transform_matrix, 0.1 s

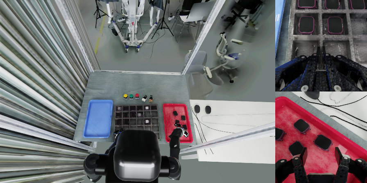R 308 -438 71, 41 -50 -76, -77 -64 1, 64. L 277 125 41, 57 3 -82, 6 -100 0, 8. Camera 11 -18 1283, 48 1 -88, 4 -100 1
right matrix: 0.491 -0.770 0.408 0.308 -0.585 -0.638 -0.500 -0.438 0.646 0.007 -0.764 0.071; gripper: 0.064
left matrix: 0.817 0.061 0.574 0.277 0.052 -0.998 0.031 0.125 0.575 0.004 -0.818 0.041; gripper: 0.008

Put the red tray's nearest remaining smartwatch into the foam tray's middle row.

right matrix: 0.463 -0.798 0.385 0.304 -0.612 -0.602 -0.513 -0.442 0.642 0.001 -0.767 0.064
left gripper: 0.000
